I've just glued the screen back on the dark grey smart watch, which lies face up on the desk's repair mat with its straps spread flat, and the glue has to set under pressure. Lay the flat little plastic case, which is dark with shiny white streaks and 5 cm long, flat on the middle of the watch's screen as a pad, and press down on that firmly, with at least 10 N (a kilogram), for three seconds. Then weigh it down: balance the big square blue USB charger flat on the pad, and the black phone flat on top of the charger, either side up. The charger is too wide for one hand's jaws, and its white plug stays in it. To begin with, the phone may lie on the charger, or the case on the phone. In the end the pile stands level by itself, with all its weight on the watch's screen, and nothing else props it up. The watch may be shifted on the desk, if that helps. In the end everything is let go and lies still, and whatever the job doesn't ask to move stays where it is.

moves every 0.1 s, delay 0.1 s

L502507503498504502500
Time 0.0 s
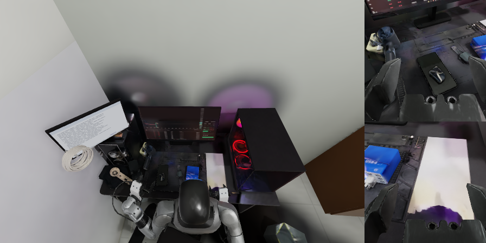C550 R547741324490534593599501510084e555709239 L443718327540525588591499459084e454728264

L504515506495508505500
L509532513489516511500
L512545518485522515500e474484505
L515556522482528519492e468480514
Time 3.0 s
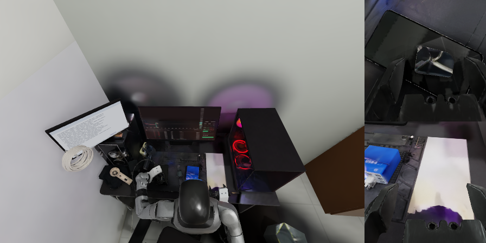C550 R547741324490534593599501510084e555709239 L456762344559574531548498412074e440720287

L503505499499501500464
L504502500500501499477
L502502499500501500491
L502502499500501500491
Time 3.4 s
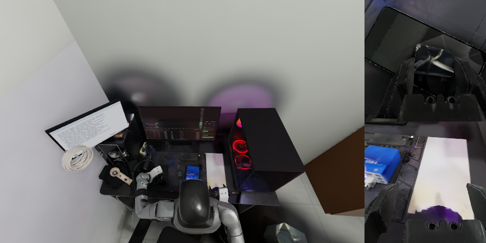C550 R547741324490534593599501510084e555709239 L456763344559575530547498412047e439719287

L502502499499501500491
L503497499
L504492499
L513482500
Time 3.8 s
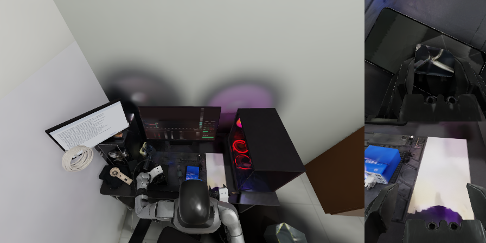C550 R547741324490534593599501510084e555709239 L457762344559575530547498412047e439719287

L522473502501501499490
L538474503501503499490
L548479505501504499490
L553490504500504500490
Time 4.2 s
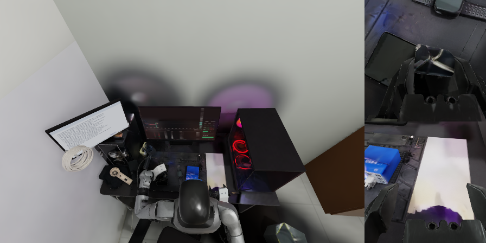C550 R547741324490534593599501510084e555709239 L468754346561574528544498410047e440719288

L551498503500504501490
L537503502
L525503501
L511502501
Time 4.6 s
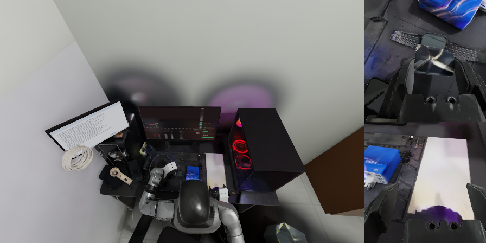C550 R547741324490534593599501510084e555709239 L482754347562574525541496409047e443722293

L505500502
L501499503
L501498502
L501498502
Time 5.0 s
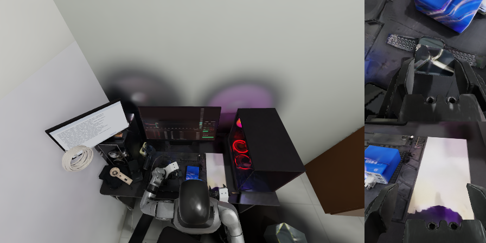C550 R547741324490534593599501510084e555709239 L483754347562574524541496409047e444723293

L501498502
L500499502
L500499502
hold
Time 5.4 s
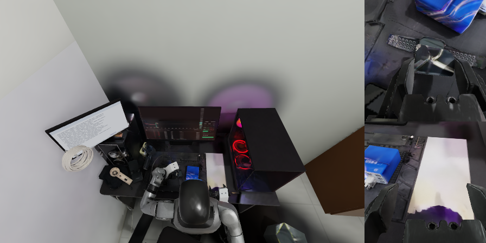C550 R547741324490534593599501510084e555709239 L483754347562575525541497409047e444723293

hold
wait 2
L503503502
L505507504
L509513506
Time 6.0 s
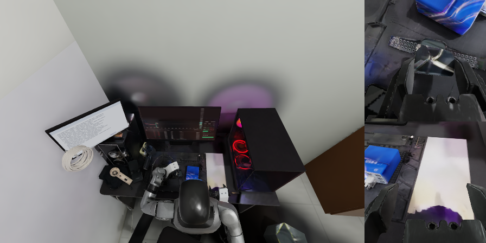C550 R547741324490534593599501510084e555709239 L484754348562574526541498409047e445723294

L511518506
L509518504
L505516502
L502511500
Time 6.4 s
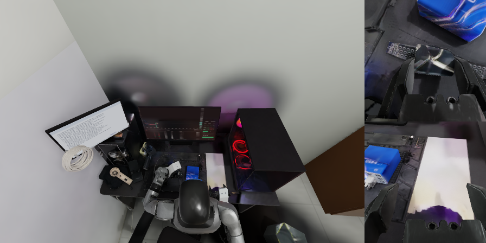C550 R547741324490534593599501510084e555709239 L487759350562574526541498409047e448725296

L502508500
L502504499
L502503499
L501501499500501500514
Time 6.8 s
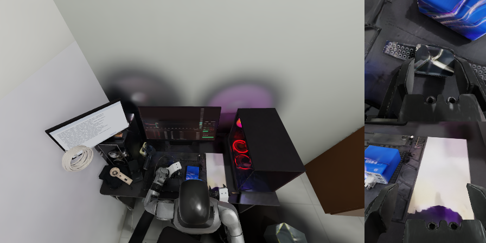C550 R547741324490534593599501510084e555709239 L487761350561574526541498409047e448725296

L501501499500501500510
L501501499499501500506
L501501499
L501501498
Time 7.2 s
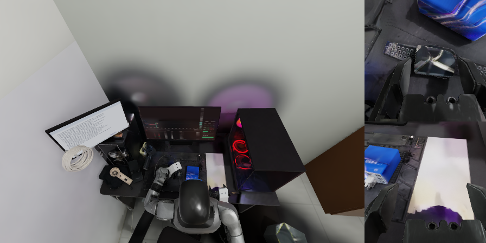C550 R547741324490534593599501510084e555709239 L487761351562574526541498409057e448725296

hold
L500492499
L500484499
L500486500499502503491
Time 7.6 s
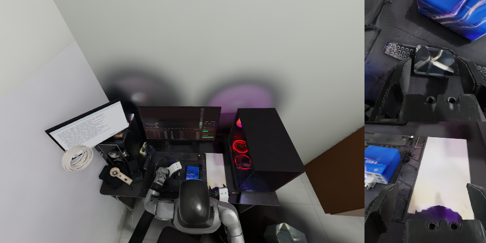C550 R547741324490534593599501510084e555709239 L487760350561575525540498409057e448724297

L500491501499504506491
L500497501497508511479
L500500500496511516483
L498502500495512518474
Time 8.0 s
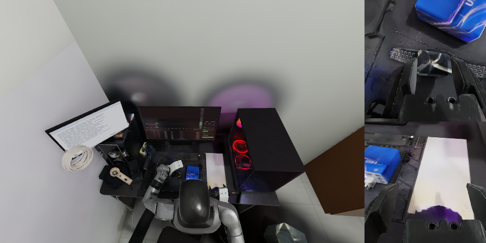C550 R547741324490534593599501510084e555709239 L488756351555581519532500405033e448721302

L497504498494511519482
L496505498494510518481
L496504499495510517490
L496507499496506512491
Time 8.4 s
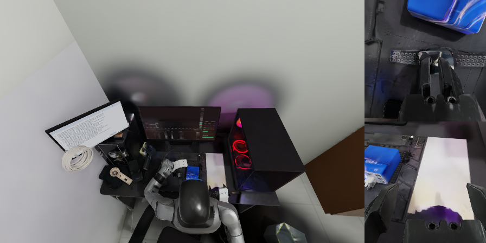C550 R547741324490534593599501510084e555709239 L488756351540592507518499402003e449717310

L497509500498503507500
L498510499499500503500
L498509500500500502500e499497501
L497510497498499502500e498497501
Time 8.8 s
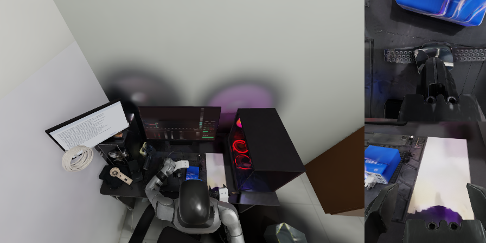C550 R547741324490534593599501510084e555709239 L488759350534594503515498401000e450715312

L495512494496498502500
L494513492495497502500
L494513491495498502500
L495512492496498502500
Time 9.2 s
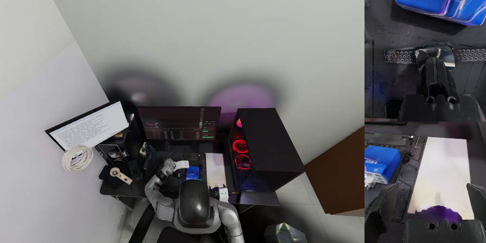C550 R547741324490534593599501510084e555709239 L488759351534594503515498401000e450714312

L495512492496498502500
L495511493496498502500
L495511493496498502500
L495511493496498502500
L495511493496498502500
L495511493496498501500
L495511493496498501500
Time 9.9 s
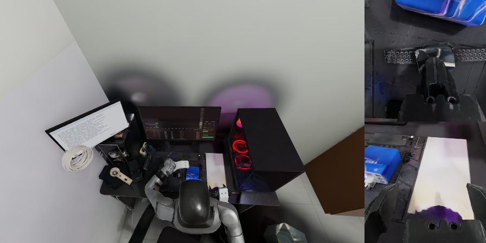C550 R547741324490534593599501510084e555709239 L488759351534594503514498401000e450714312

L495511493496498502500
L495511493496497502500
L495511492496497502500
L495511493496497502500
L496511493496498502500
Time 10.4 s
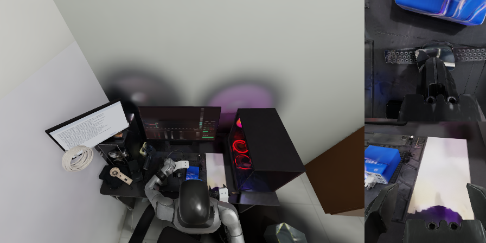C550 R547741324490534593599501510084e555709239 L488759351534594503514498401000e450714312

L495511493496498502500
L495511492496498502500
L496511492496498502500
L495511493497498502500
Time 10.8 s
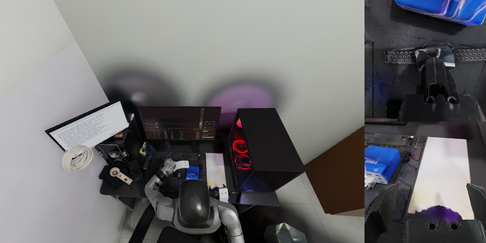C550 R547741324490534593599501510084e555709239 L488759351534594503514498401000e450714312

L495511493496498502500
L495511492496498502500
L495511492496498502500
L496511493496498502500
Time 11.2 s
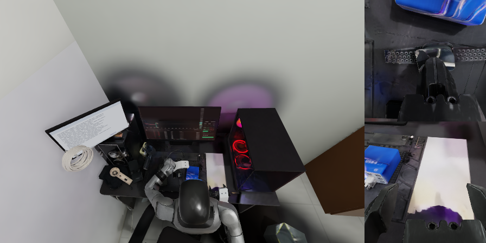C550 R547741324490534593599501510084e555709239 L488759351534594503514498401000e450714312

L495511493496498502500
L495511492496498502500
L496511492496498501500
L496511492496498502500
